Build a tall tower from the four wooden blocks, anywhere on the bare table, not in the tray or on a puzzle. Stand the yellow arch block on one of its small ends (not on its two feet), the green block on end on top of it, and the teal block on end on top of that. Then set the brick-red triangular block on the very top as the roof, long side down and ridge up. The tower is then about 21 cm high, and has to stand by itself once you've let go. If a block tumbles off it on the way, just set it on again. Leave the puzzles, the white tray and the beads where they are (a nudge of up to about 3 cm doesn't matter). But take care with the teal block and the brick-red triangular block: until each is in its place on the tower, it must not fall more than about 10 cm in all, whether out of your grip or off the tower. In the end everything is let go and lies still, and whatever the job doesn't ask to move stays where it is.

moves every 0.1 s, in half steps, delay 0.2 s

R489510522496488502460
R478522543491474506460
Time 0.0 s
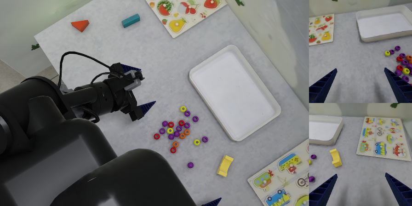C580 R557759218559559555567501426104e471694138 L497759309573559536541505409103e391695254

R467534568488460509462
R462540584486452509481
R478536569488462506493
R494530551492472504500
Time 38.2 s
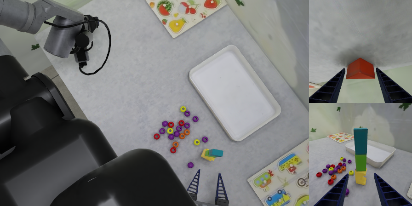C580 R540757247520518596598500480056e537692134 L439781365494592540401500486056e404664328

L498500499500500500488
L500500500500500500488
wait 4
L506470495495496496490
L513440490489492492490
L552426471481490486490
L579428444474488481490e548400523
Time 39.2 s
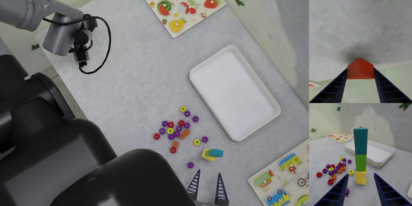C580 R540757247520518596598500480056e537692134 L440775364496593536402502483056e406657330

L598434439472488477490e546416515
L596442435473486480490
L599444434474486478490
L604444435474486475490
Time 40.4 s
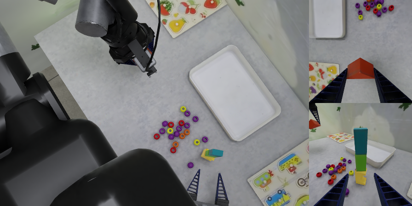C580 R540757247520518596598500480056e537692133 L499742318539590480423520440056e415646334

L584472401472486477490e506604499
L583474400472484477490
L574480391471486478490
L573482390471486478490
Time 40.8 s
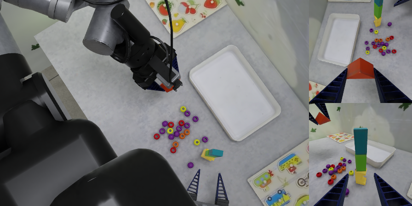C580 R540757247520518596598500480056e537692133 L515736301554579470433519428056e415664334

L568486386470486477490
L568486386470486477490
L564490385470486480490
L565490386471486478490
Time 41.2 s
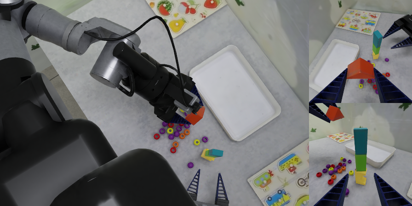C580 R540757247520518596598500480056e537692133 L531733279570561463445513417056e420688327

L549498412475488484490e514590401
L532506437480490490490
L516508472491494496490
L503504490
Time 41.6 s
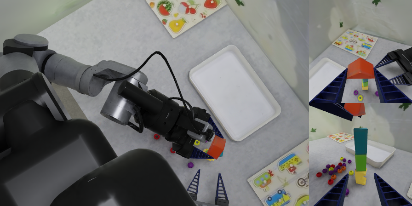C580 R540757247520518596598500480056e537692133 L544731258582541461456503410056e425710309

hold
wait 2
L500506500
L500510500
L500512500
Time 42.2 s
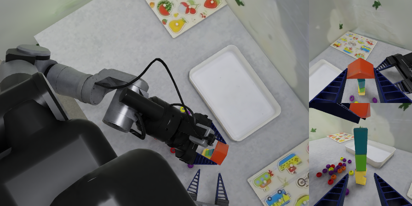C580 R540757247520518596598500480056e537692133 L544732256582541461456502410056e425712305

L500512500
L499512502
L499512502500502500490
L499512502
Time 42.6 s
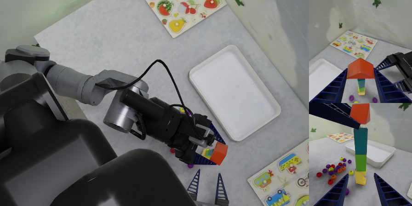C580 R540757247520518596598500480056e537692133 L544734256583541461456502410056e425712305

L499512502
L500510500
L499514502
L499512502
